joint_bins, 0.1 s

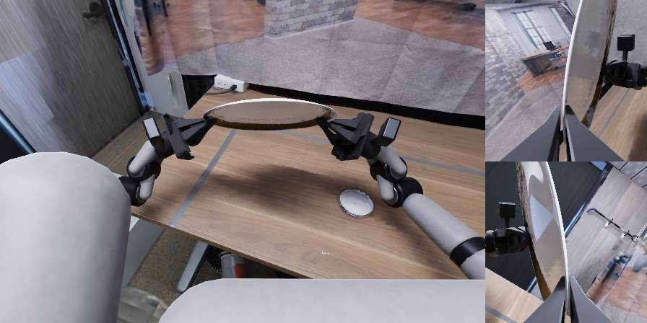R joints 0 41 -14 -101 39 -53 -59, 484 -108 235, 19 90 40, 74 -40 54, 4. L joints -9 48 -26 -92 49 -63 -59, 486 131 235, 18 -89 41, -75 -40 -53, 4. Torso joints 694. Base. Camera 64 60 544, 70 0 -72, 0 -100 0

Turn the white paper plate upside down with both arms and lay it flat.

128 128 128 128 128 127 128 75 128 128 128 128 128 128 128 0 128 128 128 128
